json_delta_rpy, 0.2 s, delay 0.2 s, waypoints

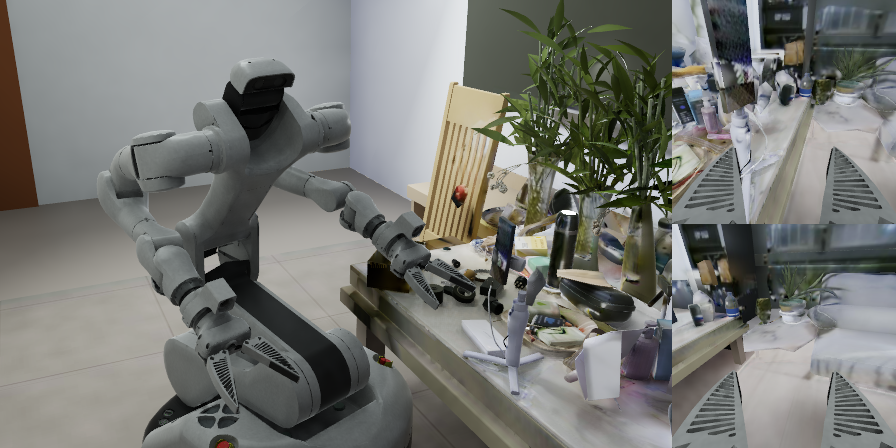R 336 -267 174, 93 -2 -38, -2 -100 0, 119. L 338 253 183, 93 -1 -36, 0 -100 3, 119. Base. Camera 1148 -861 846, -69 64 -34, 68 73 0

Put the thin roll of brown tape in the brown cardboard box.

{"right": {"position": {"x": 0.0, "y": 0.0, "z": 0.1}}, "left": {"position": {"x": 0.1, "y": 0.0, "z": 0.2}, "grip": 0.97}, "base": {"forward": 1.8, "left": -0.1, "turn_left": 0.0}}
